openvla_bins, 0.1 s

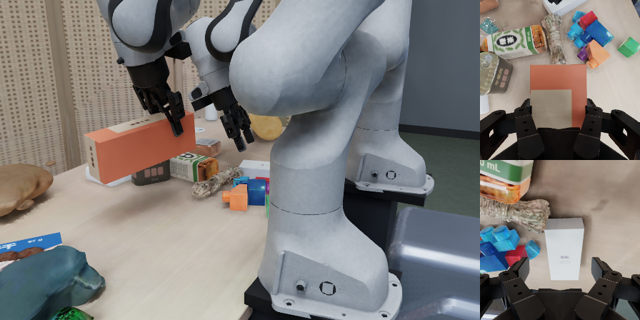R 16 -44 1121, 39 90 17, 28 -30 91, 76. L -151 -73 892, 20 79 58, 71 30 -64, 51. Camera 424, 0 -94 -33

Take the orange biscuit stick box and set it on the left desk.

128 128 128 128 128 128 229 127 138 129 125 121 124 152
